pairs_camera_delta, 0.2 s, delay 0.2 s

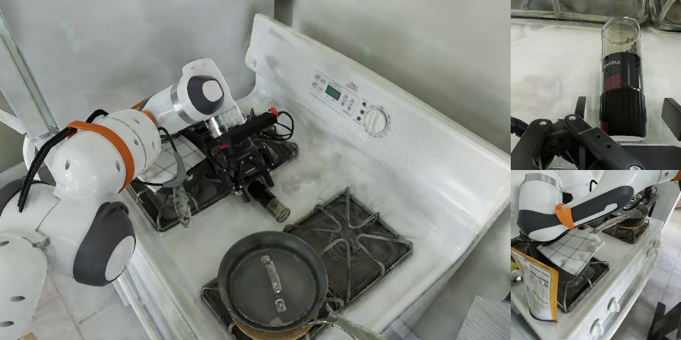R 10 56 980, 43 89 18, -76 46 -45, 75. Camera 791, 0 -67 -74

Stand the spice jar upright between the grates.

position x=+4 y=+0 z=+1 rotation rx=+0.1 ry=+1.3 rz=-0.6 grip=-1
